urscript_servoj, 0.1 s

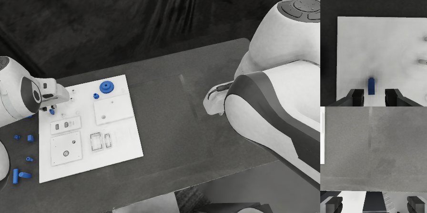R joints 1 -37 -1 -158 -1 119 46, 325 -249 316, -4 -1 -100, -1 -100 1, 77. L joints 10 41 -2 -106 1 147 54, 632 331 54, 1 -1 -100, -3 -100 1, 24. Camera 167 8 790, 41 -12 -90, -30 -95 -1
servoj([0.0123, -0.6518, -0.0088, -2.7630, -0.0144, 2.0742, 0.8032]) # right
rq_move(2) # right
servoj([0.1710, 0.7128, -0.0429, -1.8470, 0.0217, 2.5641, 0.9384]) # left
rq_move(176) # left

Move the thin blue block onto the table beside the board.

rq_move(1) # right
servoj([0.1663, 0.7124, -0.0342, -1.8461, 0.0296, 2.5592, 0.9351]) # left
